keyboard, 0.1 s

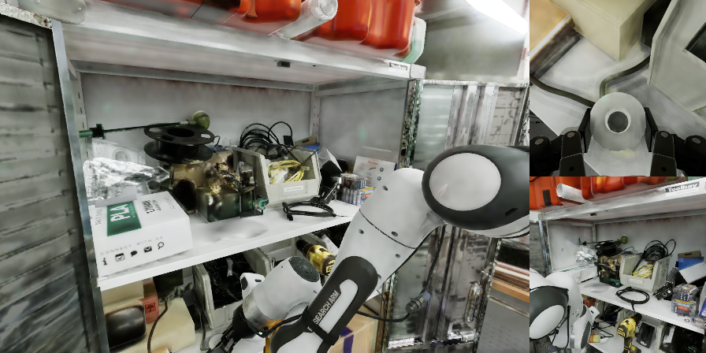R -112 571 555, -58 79 21, 35 1 94, 51. Camera 275, 0 22 98, 100 -1 0

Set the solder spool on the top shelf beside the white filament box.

> x40
